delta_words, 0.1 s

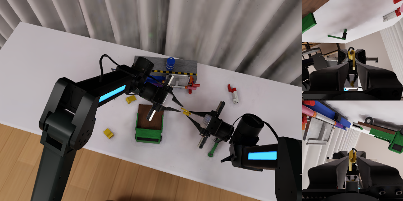R 139 658 225, -82 20 54, -47 33 -82, 14. L 98 640 243, 88 29 -38, 47 -33 82, 15. Camera 763, 0 92 39, 100 0 0

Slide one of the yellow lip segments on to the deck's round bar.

R right 0 close 14 L right 5 up 1 near 1 tipaway 1 close 2
